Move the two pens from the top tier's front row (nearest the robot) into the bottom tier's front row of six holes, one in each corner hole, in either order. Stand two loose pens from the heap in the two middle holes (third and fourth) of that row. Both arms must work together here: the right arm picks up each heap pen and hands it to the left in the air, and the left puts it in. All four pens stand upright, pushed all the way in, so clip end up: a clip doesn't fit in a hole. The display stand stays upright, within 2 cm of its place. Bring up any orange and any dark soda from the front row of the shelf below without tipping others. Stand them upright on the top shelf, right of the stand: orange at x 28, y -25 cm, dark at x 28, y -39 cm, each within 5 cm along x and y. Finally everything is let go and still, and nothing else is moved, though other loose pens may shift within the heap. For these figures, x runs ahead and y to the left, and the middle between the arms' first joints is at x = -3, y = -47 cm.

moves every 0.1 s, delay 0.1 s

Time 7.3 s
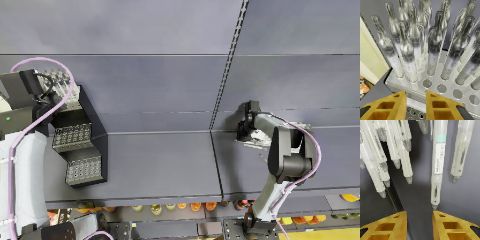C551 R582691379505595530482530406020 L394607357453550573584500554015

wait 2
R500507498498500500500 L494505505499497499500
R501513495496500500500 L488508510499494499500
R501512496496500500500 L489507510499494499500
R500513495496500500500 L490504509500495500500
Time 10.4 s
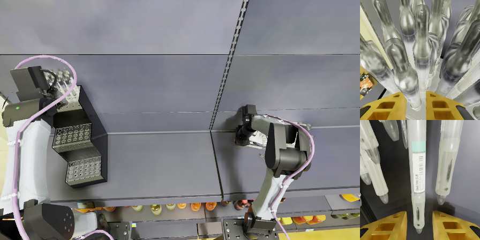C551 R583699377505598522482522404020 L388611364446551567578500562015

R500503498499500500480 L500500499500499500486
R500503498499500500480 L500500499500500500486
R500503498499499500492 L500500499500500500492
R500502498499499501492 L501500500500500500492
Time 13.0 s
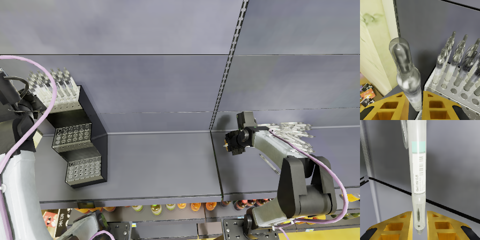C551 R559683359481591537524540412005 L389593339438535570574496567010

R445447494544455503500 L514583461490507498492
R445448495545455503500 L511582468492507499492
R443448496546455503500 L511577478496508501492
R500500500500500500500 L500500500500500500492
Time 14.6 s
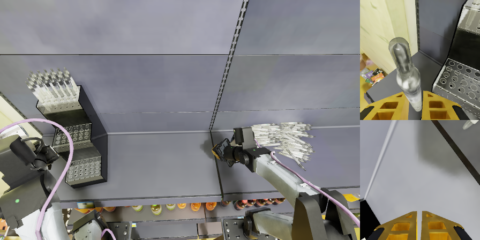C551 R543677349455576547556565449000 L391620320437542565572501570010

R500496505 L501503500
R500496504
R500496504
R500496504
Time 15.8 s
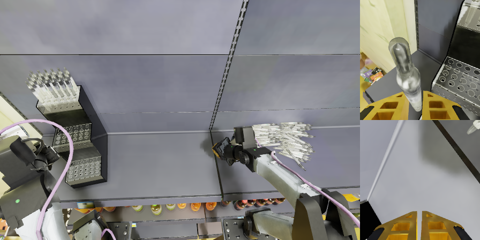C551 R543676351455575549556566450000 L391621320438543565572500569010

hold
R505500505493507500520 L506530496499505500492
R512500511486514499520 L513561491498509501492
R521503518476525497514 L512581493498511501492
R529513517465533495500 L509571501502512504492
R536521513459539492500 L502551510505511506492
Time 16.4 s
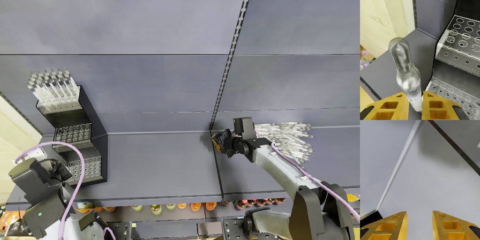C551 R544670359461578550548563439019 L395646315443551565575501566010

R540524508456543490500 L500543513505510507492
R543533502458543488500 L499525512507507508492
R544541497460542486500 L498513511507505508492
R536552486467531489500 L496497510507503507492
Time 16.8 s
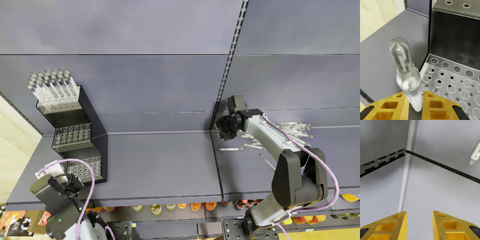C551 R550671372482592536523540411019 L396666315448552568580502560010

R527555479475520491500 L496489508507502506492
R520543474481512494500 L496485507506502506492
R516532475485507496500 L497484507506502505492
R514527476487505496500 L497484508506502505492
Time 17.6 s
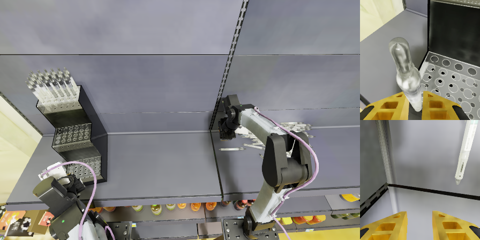C551 R556681373495597523506523403019 L396668316447549569580503559010

R506515485491501498500 L497488505504501503492
R503507489495500499500 L499492503503501502492
R502501494 L501496502
R501499497
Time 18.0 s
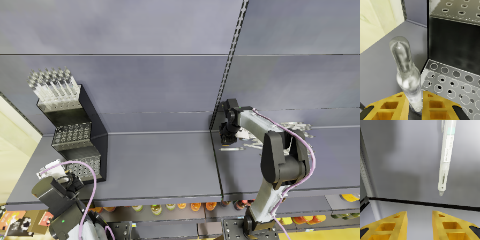C551 R558686369497599515505515401019 L395665317446544572581504559010

R500498500
R500497501
R499497501
R499497501
R499498501
R499497501
R500498501
R500498501
R499498501
R499498501
R500498501
R500498501
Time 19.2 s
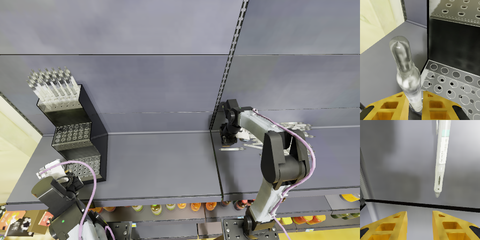C551 R559686368497599514505514401019 L395664317446544572581504559010

R500498501 L500502499
R500498501 L500503499
R500498501 L500503499
R500503499499501500500 L498501502
R501506497497502500500 L496500505500501498492
R502509496497502500500 L495498507
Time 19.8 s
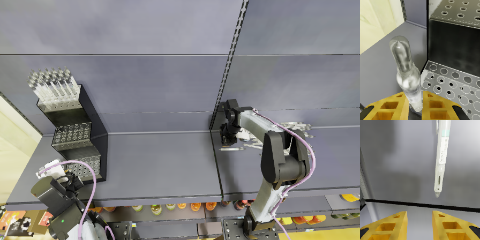C551 R559686368497599514505514401019 L395664318446545572581503559010

R502510496496502500500 L495498507
R502512495495503500500 L496496509
R502513495495503500500 L495495509503502500492
R502516494494503499500 L494493510503502500492
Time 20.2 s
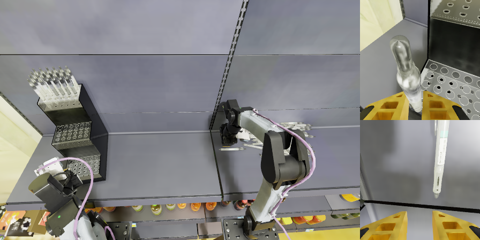C551 R559686368498599514504514401019 L394664319448547571581502558010

R502517493494503499500 L494492510503502500492
R502517493494503499500 L497491509504502501492
R502517494494503499500 L498492507504502502492
R502516495495503499500 L499492505504502502492
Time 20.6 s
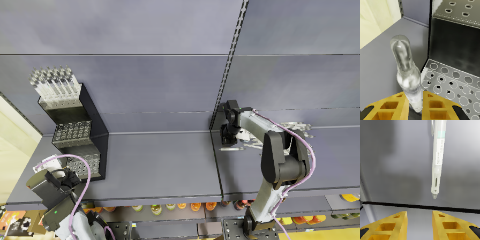C551 R559687367498599513504513401019 L392664321449549571582501558010

R502515496495502499500 L498492504504501502492
R502515496495502499500 L499492505504502502492
R502515496495502499500 L499492505504502502492
R502512497496502500500 L499492505504502502492
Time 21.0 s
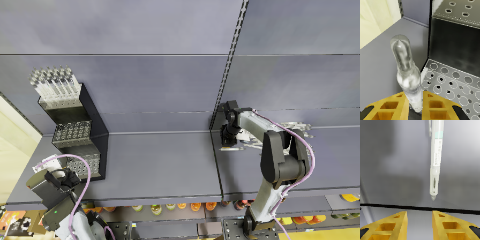C551 R559688367498599511503511401019 L392664321450549571582501558010

R501507498497502500500 L499493504504501503492
R501503499 L499494503503501502492
L499494503503501502492
L499497501
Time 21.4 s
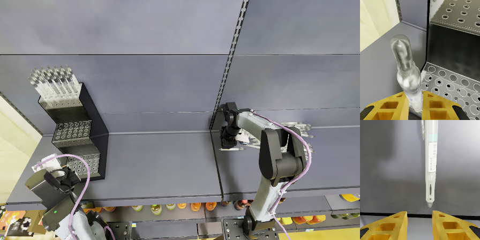C551 R560691366499600508501508400019 L392662322451545574583499556010

L499506496498498500492
L499510494496497498492
L499510493496497498492
L499510494496497498492
L499511494496497498492
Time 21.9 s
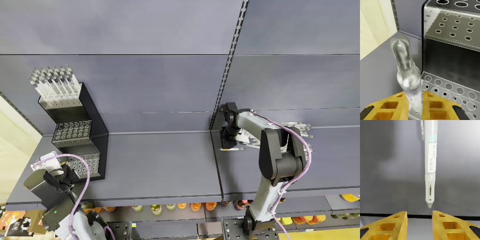C551 R560691366499600508501508400019 L392660324451541577584499554010

L499511494496497498492
L500510495496498498492
L500508496497499498492
L500506498
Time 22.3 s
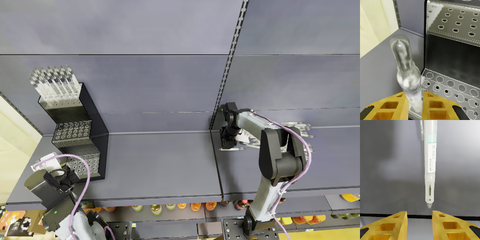C551 R560691366499600508501508400019 L392661323450543575583500555010

L500504499
L500502500
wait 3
R501506500499499499507 L496501506500500502492
R502512499497498498507 L492500512500500503492
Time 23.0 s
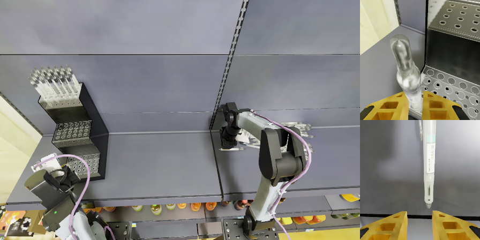C551 R560691366499600508501508400021 L392662322450545574583499556010

R502512499497498498505 L492499512501500503492
R502512499497498498500 L493493510503500504492
R502510499498498499500 L497492506503501504492
R502510499498498499500 L499492506503501504492
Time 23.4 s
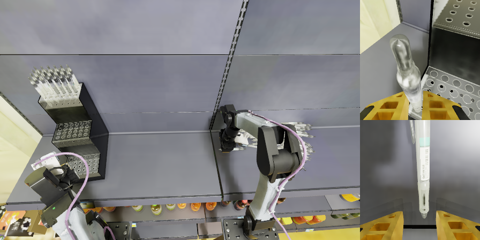C551 R560695364499600503501503400027 L390664323450547573582500557010

R502509499498498499500 L499493505503501504492
R501509499498498499500 L499493505503501503492
R501509499498498499500 L499493504502501503492
R501509499498498499500 L499494504
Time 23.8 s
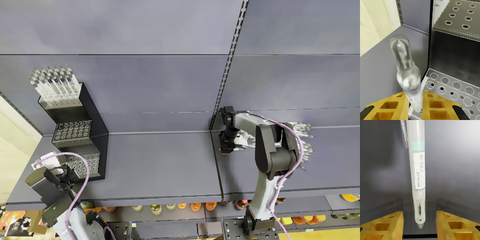C551 R560698363500600499501499400027 L390663324449545573582501557010

R501507500 L500496503
R501504501 L500498501
R501502502
R501502502
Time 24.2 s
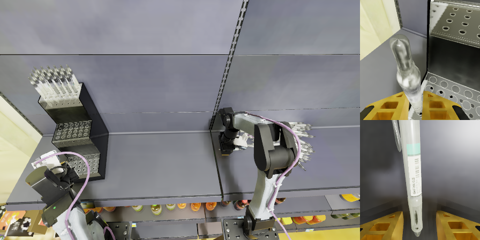C551 R560700363500600497501497400027 L390662325449543574583502556010

R501502502
R501502502
R501502502
R501502502
R501502502
R501502502500499499473
R500502502500499499473
R500502500500500499490
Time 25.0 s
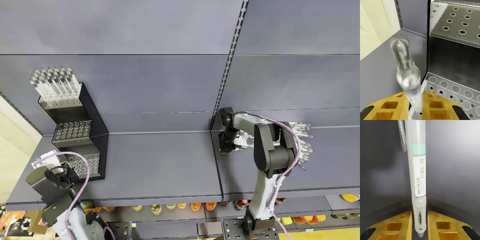C551 R560700363501600498502498400010 L390662325449543574583502556010

R500501500500500499491
R500501500500500499491
R500501500500500499491
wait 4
L500503500501499497492
L499506501501498494492
L499507501501497493492
L500511502500498492492
L500511502499498493492
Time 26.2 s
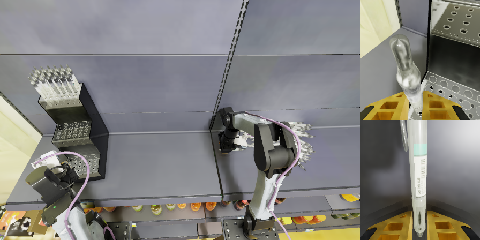C551 R560700363501600498502498400009 L390663325449544574582500557010

L499511501498498494492
L500511501499499496492
L500511501
L501511502500500499492
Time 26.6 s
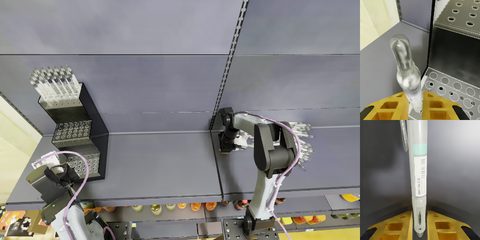C551 R560700363501600498502498400009 L390665325450548572582498558010

L501514502500500500492
L501516502499500501492
L501516502
L501517501
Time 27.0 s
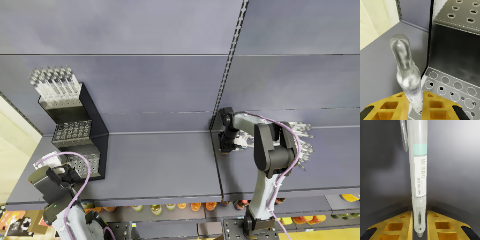C551 R560700363501600498502498400009 L390666325449547572582499558010

L501518501
L501516501499500500492
L501517500
L501517500
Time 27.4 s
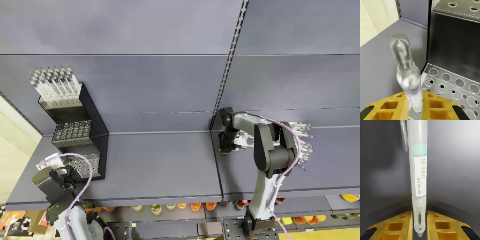C551 R560700363501600498502498400009 L390669326449547572582500558010

L500516500
L500517500
L501517500
L501516500
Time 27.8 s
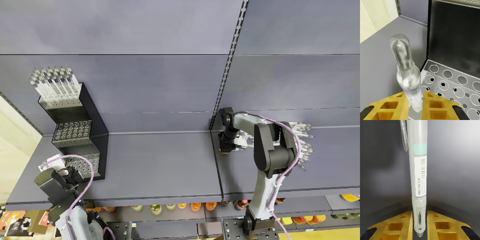C551 R560700363501600498502498400009 L390672326449547572582500557010

L501512500
L501510500
L501509500
L501509500
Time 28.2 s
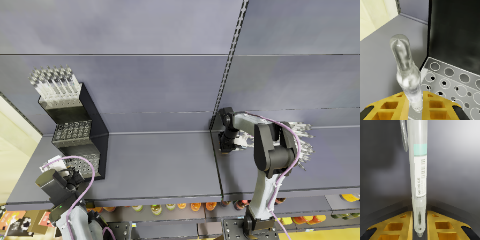C551 R560700363501600498502498400009 L390674326449547572582500558010

L501509499
L502507500
L501504500
L501503499
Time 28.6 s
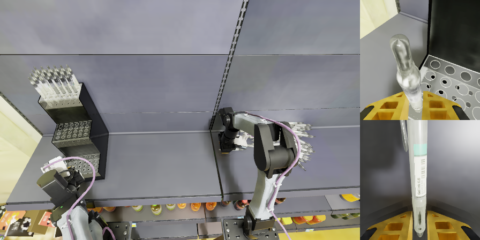C551 R560700363501600498502498400009 L390675326449547572582500557010

hold
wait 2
R497493500 L500501499500500500516
R494486501501499500491 L500501499500500500516
R487471501 L505497494499500499513
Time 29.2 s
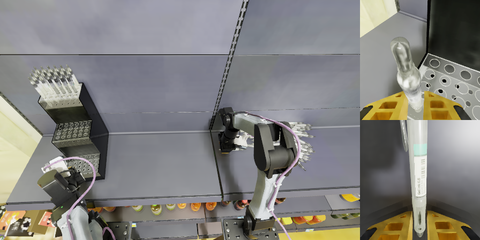C551 R561700363501600498502498400009 L390676326449547572582500557018

R480458500 L508491489497500498500
R470445493505493505491 L512481485496500497500
R464437485510487510491 L513471483496500497500
R463436475517477515491 L524461488497506497500
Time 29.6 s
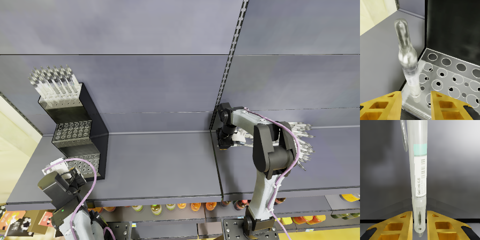C551 R556693365500600501507501400009 L392673323449548572582501557024

R462439469523469520491 L537460492496512497500
R459450468526463520491 L556466500495523496500
R455455478531459521491 L571469507495532495500
R450458487535457520491 L577473509495537495500
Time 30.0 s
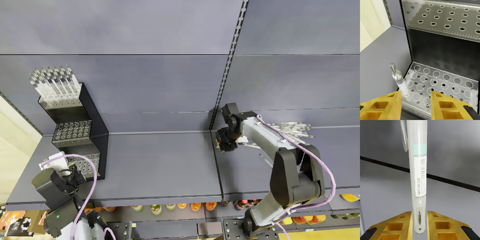C551 R550678354485598516530520407009 L402658323458546578589502546024

R448459492538455519491 L577473508496538496500
R445460495540455518491 L576473507497539497500
R443460497542454517491 L574475507497539497500
R441462499544455516491 L574477507497538498500
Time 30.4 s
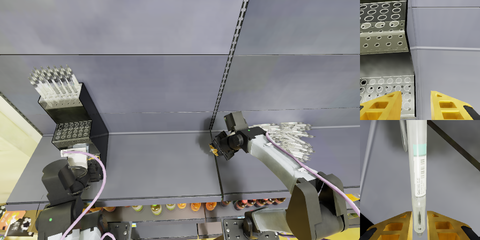C551 R539672349463588531558548434009 L426650328494548588600502506024

R440462500546455516491 L575477507498538498500
R439461501548456516491 L574475507499536498500
R438458501550456517491 L570472508501533498500
R438455500552456517491 L558470509503527497500
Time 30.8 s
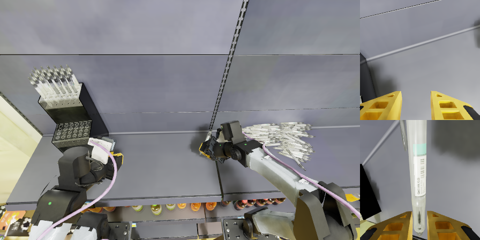C551 R526671346441573536570568477009 L450647330529554579594500465024

R438453499554457517491 L548469509505521496500
R439455498554458517491 L529472506506513496500
R441458495554459517491 L517475504507508496500
R443457492556460517491 L510477501506505496500
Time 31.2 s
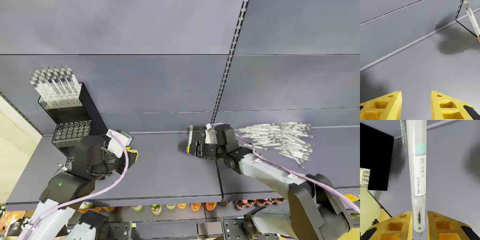C551 R511668346422552534561573529009 L462644333544555571586499448024

R444454489558461518491 L508479501506504496500
R445452486559462519491 L508480500505504496500
R447452484559463520491 L508480500505504496500
R447450483560465521491 L506482500504503497500
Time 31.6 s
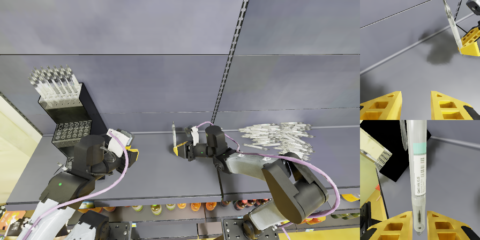C551 R497667346408532522538557573009 L463643333545553572585499447024

R447446484561466523491 L504488500503502498500
R443444484554471522491 L502495499
R442448482545476520491
R448454482533483516491
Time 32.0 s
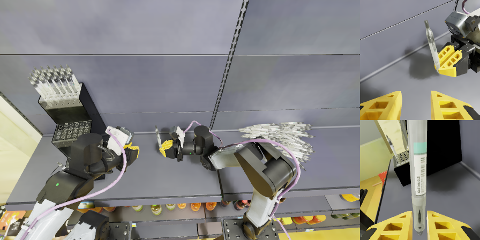C551 R481664345401514506509525596009 L464639333548549572583499445024

R456462483523488513491
R474468487516493510491
R486472491512495509491
R493474494510497508491
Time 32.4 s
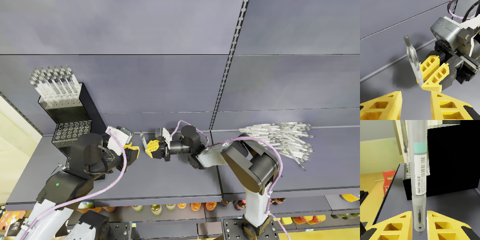C551 R469660341400508497497510599009 L464639333548549572583499445024

R494474495509497508491
R494474495509497508491 L499502500
R495474494509497508491 L499502500
R495476494508497507491
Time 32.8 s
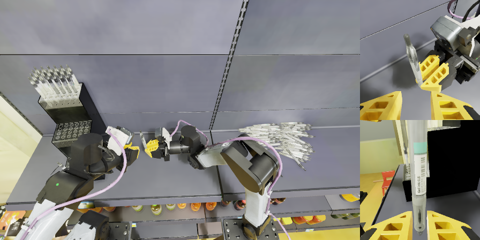C551 R469659341400506497497508600009 L464639333548549572583499445024

R496482494506497505491
R498486496504498503491
R500490497502499502491
R501494498
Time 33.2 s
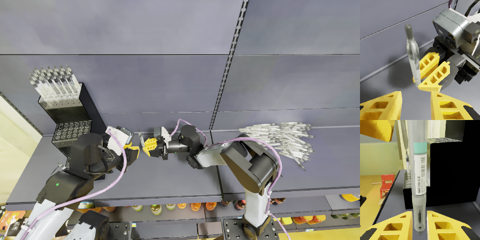C551 R467656341400502496496503600009 L464639333548549572583499445024

R501495498
R501495498
R501496498
R501496498
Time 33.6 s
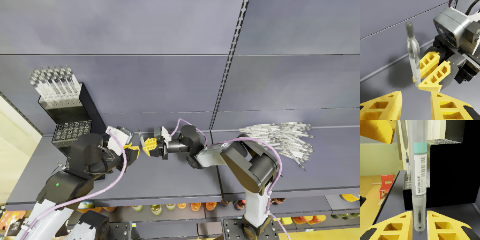C551 R467655341400502496496502600009 L464639333548549572583499445024

R501498498
R501500498
R501502499
R501503499
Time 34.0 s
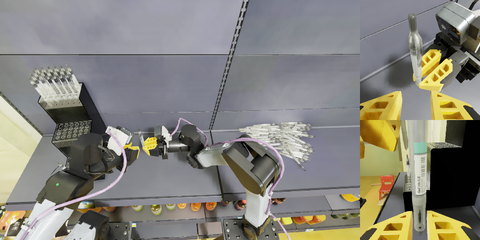C551 R467653340400501496496501600009 L464639333548549572583499445024

R500503499
R500503499
R500503499
R500503500
R501503500
R501503500
R501503500 L505504507
R501503500 L509505513501500499500
R501503500 L510505515
R500503500 L510505517
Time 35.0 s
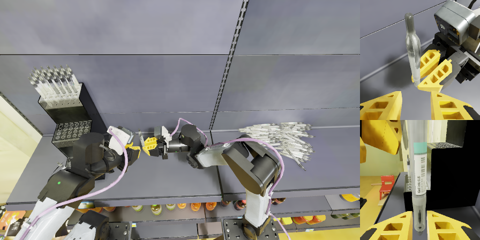C551 R467653340400501495495501600009 L465640334549550571583499444024

R501503500 L508504516502498498500
R501503500 L507502515503498497500
R500503500 L505501513503498497500
L505501512502498498500
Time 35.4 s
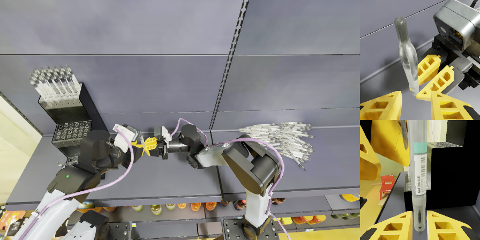C551 R467654340400501495495501600009 L468642337550550571582499443024

L506501512502498498500
L506502512502498498500
L506502512502498498500
L504502510502497498500
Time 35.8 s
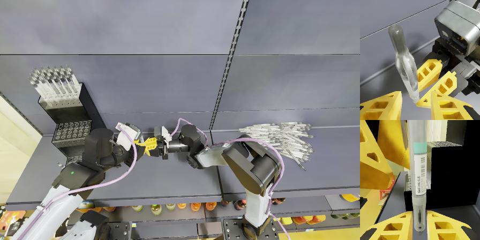C551 R467654340400501495495501600009 L469643339550550570582499442024

L502500508502497498500
L501499506502497498500
L501499505501498498500
L501500505501498498500
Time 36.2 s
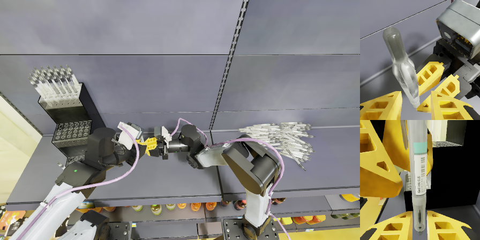C551 R467654340400501495495502600009 L470643340550550571582499443024

L501500505501498498500
L501501504
L501501503
hold
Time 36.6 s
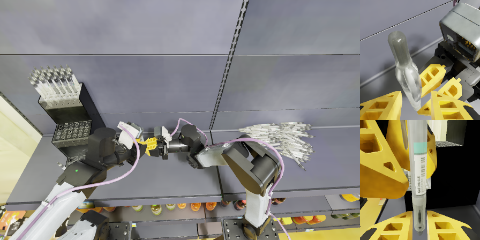C551 R467654340400501495495502600009 L470644341550549572583499444024

hold
hold
hold
L500501499500500500476
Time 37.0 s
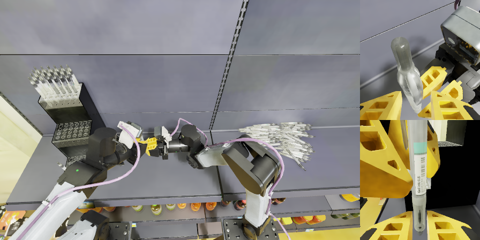C551 R467654340400501495495502600009 L470643342549548572583498444024

L500501499500500500476
L500501499500500500491
L500500499500500500491
L500499499500501500491
